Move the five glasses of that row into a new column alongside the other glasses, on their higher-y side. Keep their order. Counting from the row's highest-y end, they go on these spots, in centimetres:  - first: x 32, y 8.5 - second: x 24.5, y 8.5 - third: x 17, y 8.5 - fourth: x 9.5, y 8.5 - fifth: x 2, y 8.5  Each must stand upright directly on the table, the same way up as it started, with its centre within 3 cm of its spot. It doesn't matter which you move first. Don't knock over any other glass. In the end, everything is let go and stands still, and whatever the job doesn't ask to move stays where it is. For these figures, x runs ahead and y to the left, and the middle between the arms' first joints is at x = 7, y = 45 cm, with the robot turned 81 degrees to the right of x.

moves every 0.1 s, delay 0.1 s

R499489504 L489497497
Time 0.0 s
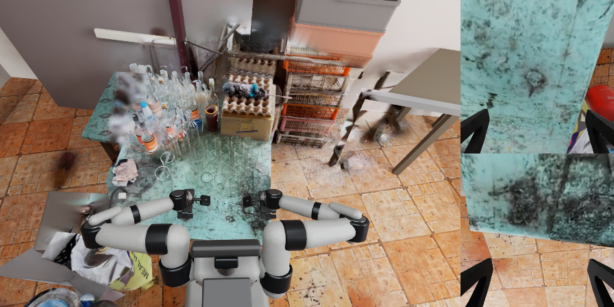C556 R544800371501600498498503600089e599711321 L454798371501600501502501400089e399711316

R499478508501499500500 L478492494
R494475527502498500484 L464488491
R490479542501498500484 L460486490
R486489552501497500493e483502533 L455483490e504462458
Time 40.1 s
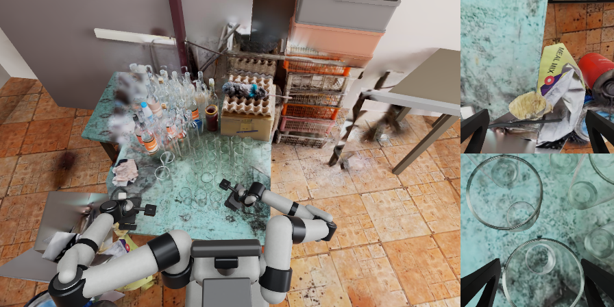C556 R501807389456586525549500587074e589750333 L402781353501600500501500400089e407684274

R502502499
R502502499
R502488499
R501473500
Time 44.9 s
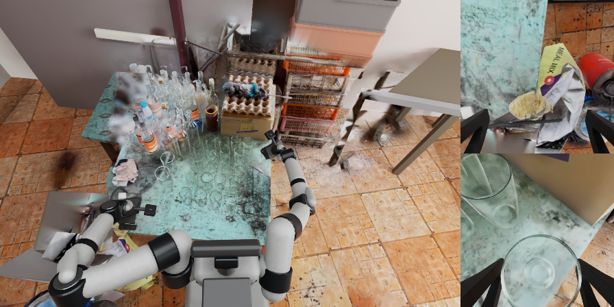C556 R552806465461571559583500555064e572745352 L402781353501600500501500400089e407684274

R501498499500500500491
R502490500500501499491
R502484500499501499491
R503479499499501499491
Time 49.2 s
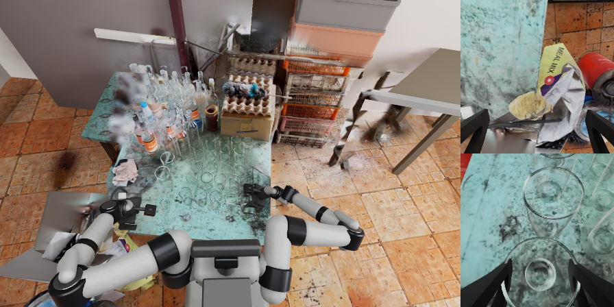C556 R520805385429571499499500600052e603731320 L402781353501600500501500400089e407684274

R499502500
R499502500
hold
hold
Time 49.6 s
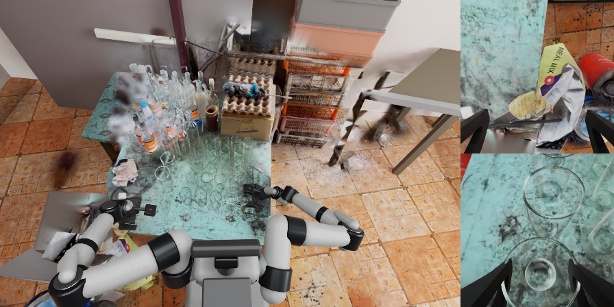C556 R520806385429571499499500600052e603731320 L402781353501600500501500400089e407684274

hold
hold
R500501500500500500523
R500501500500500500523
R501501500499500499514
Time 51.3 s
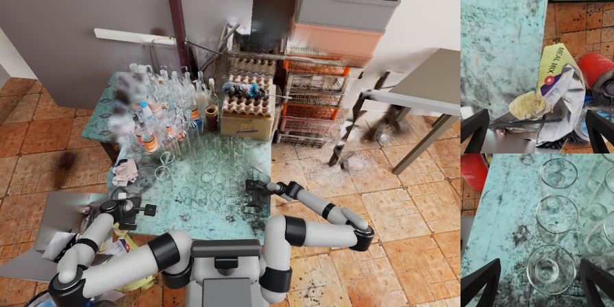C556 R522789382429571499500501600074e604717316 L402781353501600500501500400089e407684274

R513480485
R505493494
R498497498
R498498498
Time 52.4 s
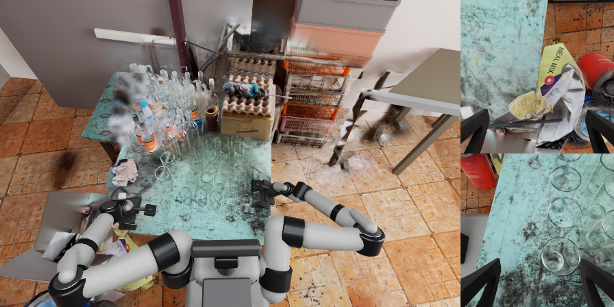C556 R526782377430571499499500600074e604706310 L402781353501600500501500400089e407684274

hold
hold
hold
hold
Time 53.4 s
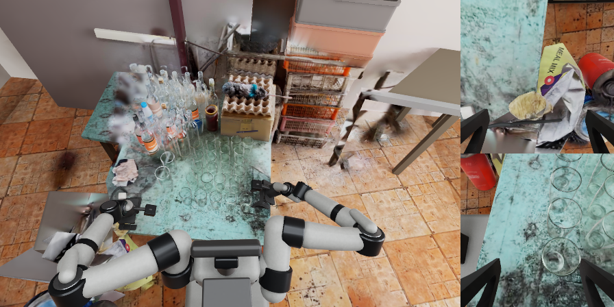C556 R526782377430571499499500600074e604706310 L402781353501600500501500400089e407684274

done
